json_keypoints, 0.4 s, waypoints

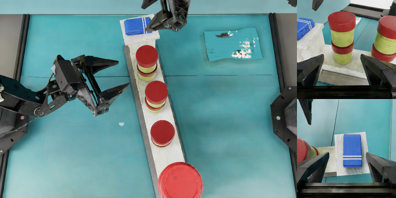R 232 6 220, -10 68 -72, 99 14 0, 64. L 89 83 172, 45 -87 -21, -89 -46 -1, 63. Camera -166 1 797, 29 1 -96, 0 -100 -1
{"right": {"points": [244.3, -76.4, 306.3, 190.7, -0.3, 219.7, 273.8, 11.8, 219.6]}, "left": {"points": [35.1, 187.3, 196.7, 52.1, 64.1, 171.3, 126.1, 102.2, 172.0]}}

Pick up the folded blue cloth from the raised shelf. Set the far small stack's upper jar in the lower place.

{"right": {"points": [248.4, -74.6, 301.6, 195.9, 3.5, 216.0, 279.7, 14.6, 216.4]}, "left": {"points": [37.9, 185.2, 197.2, 55.3, 61.6, 172.3, 130.1, 101.0, 172.5]}}
